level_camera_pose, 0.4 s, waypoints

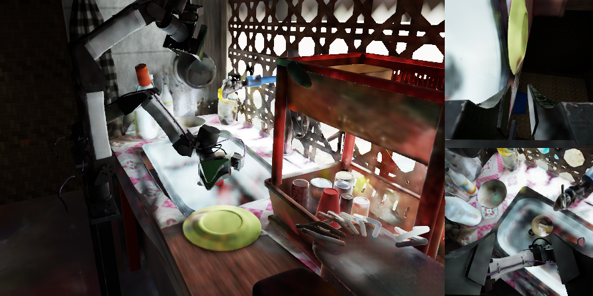R -110 139 1220, 38 44 82, 86 16 -49, 86. L -40 513 982, 33 19 -92, 3 -98 -19, 25. Camera 550, 0 37 93, 100 0 0
R473535555538544582586516451086 L490628496533519408503402481025

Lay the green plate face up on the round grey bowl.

R472534555537543582586516452087 L491636487531517406504402483024
